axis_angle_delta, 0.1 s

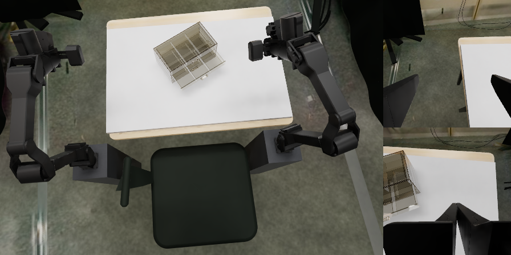R 328 -315 241, 66 14 -74, 17 -99 -4, 0. L 347 399 266, 75 -1 -66, -2 -100 -1, 86. Camera -163 -15 1014, 26 -1 -97, -8 -100 -1

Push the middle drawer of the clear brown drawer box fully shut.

right position: -0.4 1.3 -0.5; rotation: -0.02 0.58 0.81 2.0
left position: 0.0 0.0 0.0; rotation: -0.01 -0.90 0.44 0.1; gripper: 8.6
